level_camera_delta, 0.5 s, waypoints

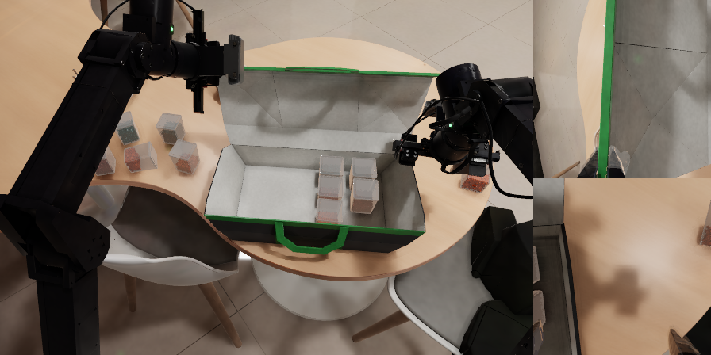R 296 567 413, 7 96 28, 97 -1 -22, 75. L -94 437 565, 56 59 57, -7 73 -68, 5. Camera 704, -3 82 57, 100 4 0

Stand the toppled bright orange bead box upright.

R623529541479516507501 L500500500500500500495
